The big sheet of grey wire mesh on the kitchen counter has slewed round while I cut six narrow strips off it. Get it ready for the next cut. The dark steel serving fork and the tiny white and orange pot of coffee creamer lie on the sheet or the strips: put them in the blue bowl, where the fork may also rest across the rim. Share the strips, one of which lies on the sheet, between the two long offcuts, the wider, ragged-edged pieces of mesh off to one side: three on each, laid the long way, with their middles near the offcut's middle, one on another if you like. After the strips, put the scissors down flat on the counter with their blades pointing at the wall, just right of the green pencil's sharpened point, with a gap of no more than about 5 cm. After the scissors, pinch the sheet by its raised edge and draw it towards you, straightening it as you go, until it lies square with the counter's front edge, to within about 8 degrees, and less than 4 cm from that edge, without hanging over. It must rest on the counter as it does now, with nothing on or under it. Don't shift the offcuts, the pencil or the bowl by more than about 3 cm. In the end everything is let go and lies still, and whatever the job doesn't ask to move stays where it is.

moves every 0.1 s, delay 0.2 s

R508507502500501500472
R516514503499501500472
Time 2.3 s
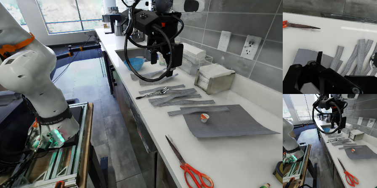C533 R512551349497599512456488589088e396462351

R534528507498502500475
R550540511497504499484
R565550516497505500494
R575556518497506500500
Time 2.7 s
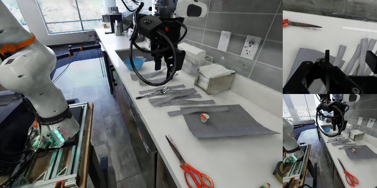C533 R516555350498599510456490589063e401462352

R582559518496507500500
R585561517496507500500
R585562516496507500500
R584563516496507500500
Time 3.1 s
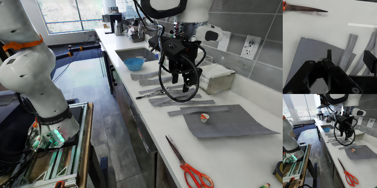C533 R534571354500600507460494592060e421465357

R577561514496507500500
R570560513496507500500
R555549510497506499500
R543538508498505499500
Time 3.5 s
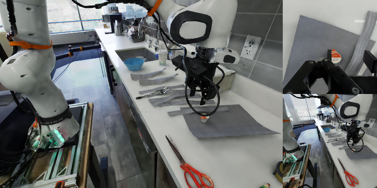C533 R554590359499600502465498594060e444475364

R529521505500503499500
R520507504501503499500
R514498503501502498500
R510495502501502498500
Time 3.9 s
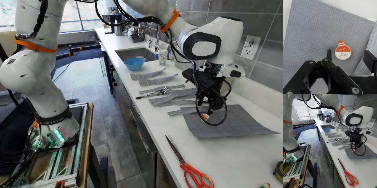C533 R564603360499600499467501595060e457484368

R507496502501502499500
R506497502
R505498501
R503499501
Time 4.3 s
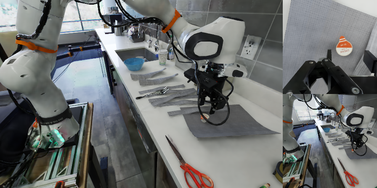C533 R565602361500600499468501595060e458485368

hold
hold
hold
hold
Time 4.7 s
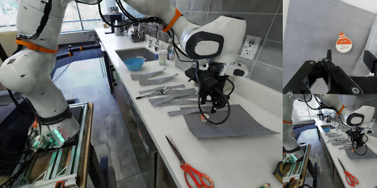C533 R567602361501600500469500595060e458485368

hold
hold
hold
hold
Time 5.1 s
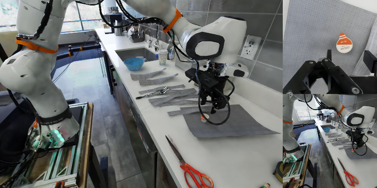C533 R567602361500600500469500595060e458486368

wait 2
R499510500
R499520500
R499527500
R500531500
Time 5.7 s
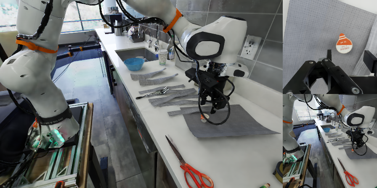C533 R566603361499600500469500595060e459486368

R503529500
R504525501
R504519501501499497500
R504515501501499497500
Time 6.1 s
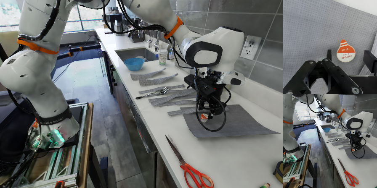C533 R565610361497600499470500595060e461489369

R504511501501499497500
R504510501501499497500
R504508501501498497500
R504508501500498497500
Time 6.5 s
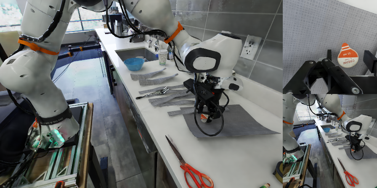C533 R565615361497600500471500596060e463491369

R504506501500498497500
R504504501500498497500
R504503501500498497500
R504502501500498497500
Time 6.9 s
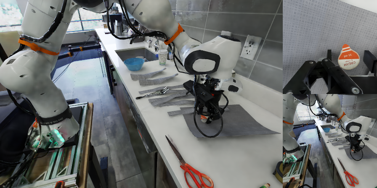C533 R565616361497600500471500596060e463492369

R502502501500498498500
R500502500
R498502499
R498501499
